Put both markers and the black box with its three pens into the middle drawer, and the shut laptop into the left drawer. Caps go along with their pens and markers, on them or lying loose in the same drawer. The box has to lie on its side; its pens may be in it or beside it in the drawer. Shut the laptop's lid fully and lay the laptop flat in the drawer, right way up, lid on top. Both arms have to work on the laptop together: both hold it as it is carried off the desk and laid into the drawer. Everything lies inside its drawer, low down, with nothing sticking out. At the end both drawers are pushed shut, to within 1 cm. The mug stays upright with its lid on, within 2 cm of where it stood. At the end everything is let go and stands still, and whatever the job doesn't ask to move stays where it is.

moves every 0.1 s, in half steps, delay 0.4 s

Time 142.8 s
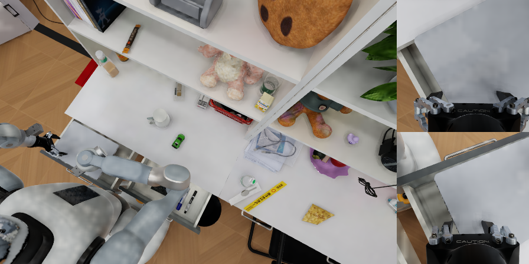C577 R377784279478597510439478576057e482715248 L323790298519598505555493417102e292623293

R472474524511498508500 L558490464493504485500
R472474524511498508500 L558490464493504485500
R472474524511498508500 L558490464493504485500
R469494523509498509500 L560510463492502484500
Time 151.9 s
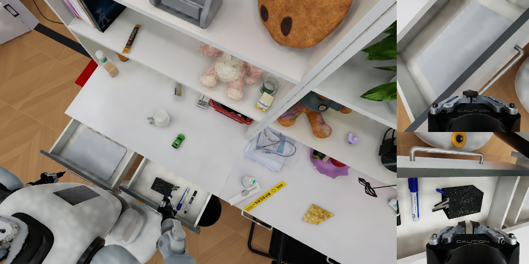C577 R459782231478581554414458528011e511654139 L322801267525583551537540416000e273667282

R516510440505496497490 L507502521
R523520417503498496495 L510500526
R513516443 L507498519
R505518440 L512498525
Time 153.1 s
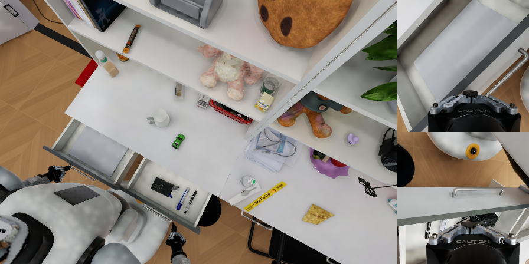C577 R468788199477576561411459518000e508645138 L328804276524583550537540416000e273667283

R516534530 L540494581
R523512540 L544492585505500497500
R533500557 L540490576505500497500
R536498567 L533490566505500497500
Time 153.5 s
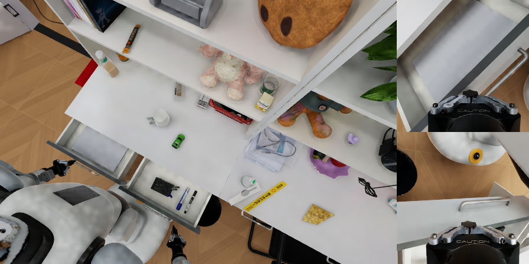C577 R468798195477576561411459518000e513653142 L333804284524584549536539415000e274664284

R544494581 L528494555
R545494583 L525494554
R542494580 L527494558
R540494576 L528494560
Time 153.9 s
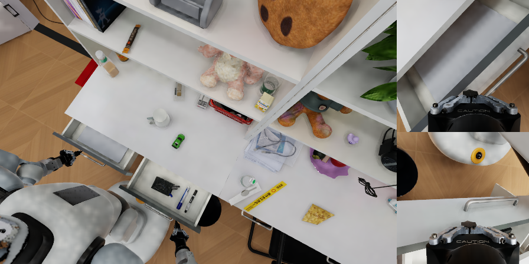C577 R471802201476577558411458518000e514657143 L340804297525583550537539416000e274663285

R543494577 L528494560
R543496579 L528494560
R543496579 L527494558
R542494575 L525494554
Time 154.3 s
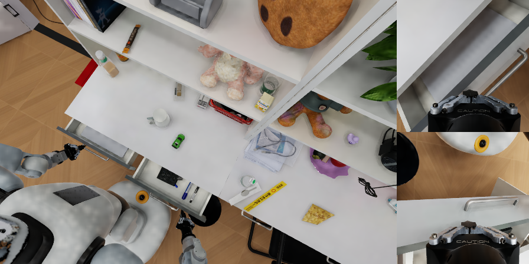C577 R479802215476577559411458519000e515659144 L344804305525583549537539416000e274663284

R538494566 L522494547
R532494560 L519494540
R528494551 L513494533
R521494536 L510494526
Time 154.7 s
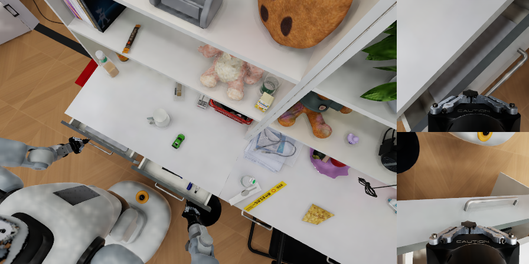C577 R486802228476577559411458518000e516662146 L349804314525583549537539416000e274665284

R519496531 L509496524
R514498526 L509496524
R514496526 L507496525
R515496524 L507494523
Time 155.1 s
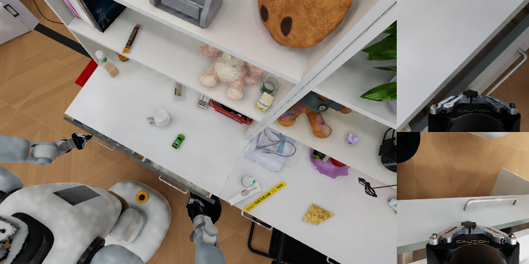C577 R490802237476577559411458518000e518665148 L352804319525583550537540416000e274667284

R515496524 L507494523
R515496524 L507494523
R515496524 L507496523
R511496519 L505496520
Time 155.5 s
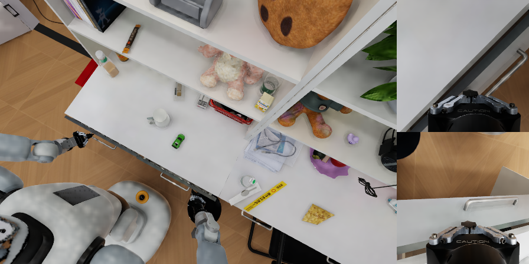C577 R492802240476577559411458518000e518666150 L353804321525583550537539416000e273668283

R509496514 L503496516
R507496510 L501496513
R506496508 L501496513
R506496508 L501496511
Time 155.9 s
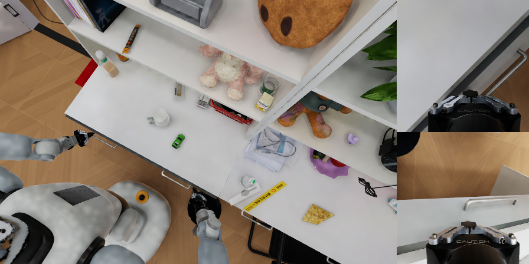C577 R493802243476577560411458518000e519667151 L354804322525583550537539416000e273669283

R506498508 L500496509
R504498505 L500498504
R504498503
hold
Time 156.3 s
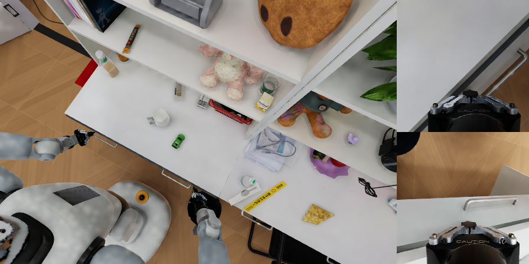C577 R494802243476577560411459518000e519667151 L354804323525583550537540416000e273669283

hold
R502500504 L502498504
R503500505 L503500507
R506500508 L504500509
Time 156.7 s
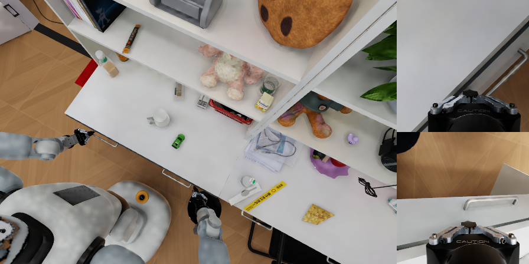C577 R494802244477576560411459518000e519667151 L354804324525582551537540416000e273669283

R506500508 L504500509
R504500509 L505500506
R504502509 L505502506
R504502509 L505502506
R504500509 L507500510
R505498511 L508498512
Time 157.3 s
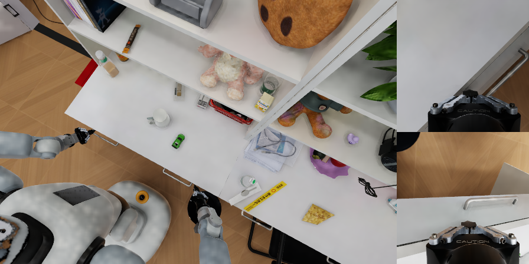C577 R495801246477576560411459518000e519667151 L355803326525582551537541417000e273670283

R507498515 L509496515
R500500500500500500500 L500500500500500500500
R500500500 L500500500
hold
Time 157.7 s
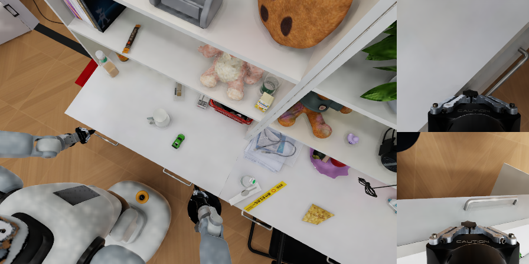C577 R496802246476577560411459518000e519668152 L355804326525583550536540416000e273670283

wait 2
R503500505
R503500507
R505500511
R507498515
R509496515
R511496519
R512496521
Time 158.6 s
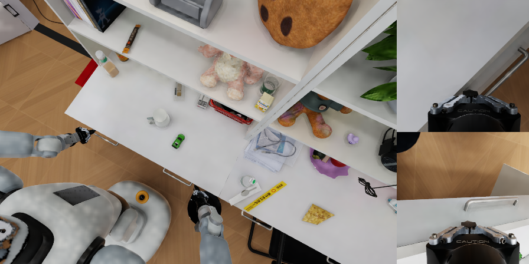C577 R495802246476577559411458518000e519668152 L355805326524583550536540416000e273671283

R515494524
R500500500500500500500
hold
R500498500
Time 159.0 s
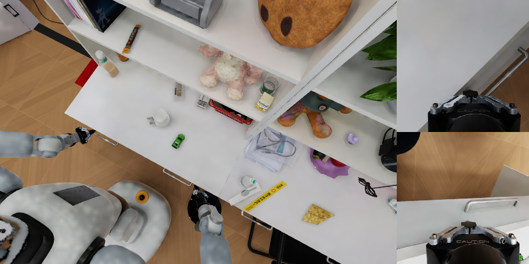C577 R495803246475578558411458518000e520669153 L355805326524583550536540416000e273671283

hold
hold
hold
R491478486500500500514 L493478485500500500514
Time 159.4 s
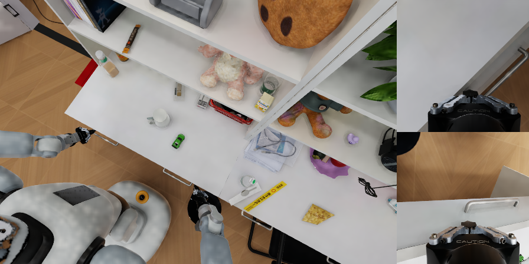C577 R495803246475578558411458518000e520669153 L355805326524583550536540416000e273671283

R485456472500500500506 L485456472500500500506
R475438461498500501528 L482438456498502501528
R467430458499498503523 L482432447496502500523
R467422462501498502540 L478432439494500501540
R469422462499500503540 L477428442495500503540
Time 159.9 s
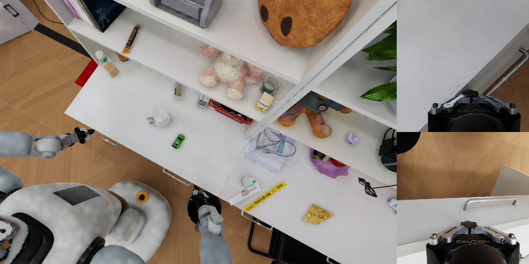C577 R495800245476578558411458519004e518666150 L354801326524582551537541417004e274667284

R477452475499500503535 L486460456494502501535
R487484491498498501519 L495494469494502501519
R489500496498498501507 L493510479495500503507
R491502495 L494508483
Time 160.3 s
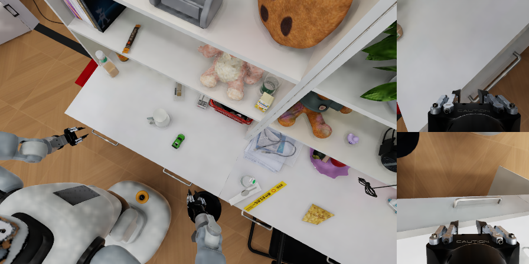C577 R492786238476578558411458519043e512656140 L350786321525581553537542417043e277648287

R492504493 L494508483
R492504493 L497508484
R492504493 L497506488
R495502494 L498504492
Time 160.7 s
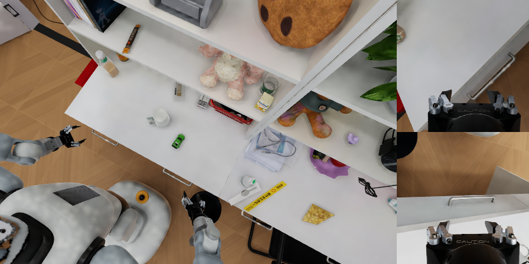C577 R490781237476577558411458519070e508652136 L350782318525582552536542417070e279641288

R498502496 L497502495
hold
hold
hold
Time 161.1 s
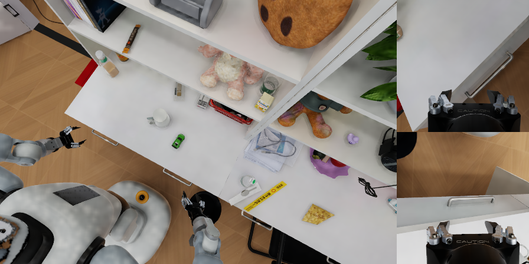C577 R490782236476578558411458518070e508652136 L349783316525583551536540416070e279641288

hold
hold
hold
hold
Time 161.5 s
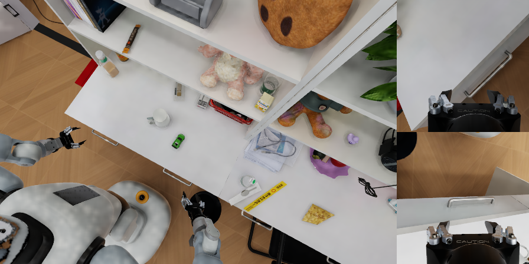C577 R489782236475578558411458519070e508652136 L349783316525583550536540416070e279641288

hold
hold
hold
hold
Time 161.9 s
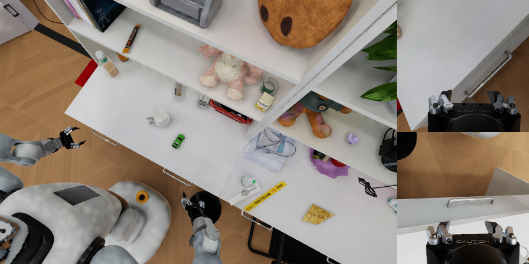C577 R489782236475578558411458518070e508652136 L349783316525583550536540416070e279641288

hold
hold
hold
hold
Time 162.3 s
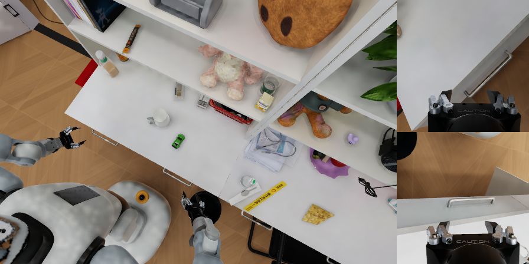C577 R489782236475578558411458518070e508652136 L349783316525583550536540416070e279641288

done
